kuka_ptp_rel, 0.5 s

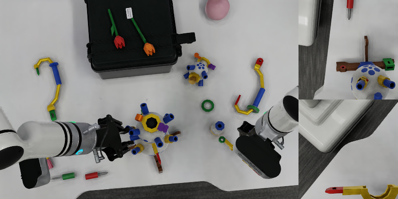R joints 30 102 -115 -73 47 85 -102, 288 -220 75, -6 5 -100, 73 68 -1, 13. L joints -37 -80 132 104 -70 -54 -158, 297 72 191, 13 -49 -86, 97 25 1, 23. Camera 160 27 977, 27 -1 -96, -5 -100 0

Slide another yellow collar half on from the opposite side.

R: PTP_REL {A1 -4.38, A2 3.30, A3 4.86, A4 -3.72, A5 -7.43, A6 3.23, A7 28.64}
R: GRIP(0.0)
L: GRIP(23.3)
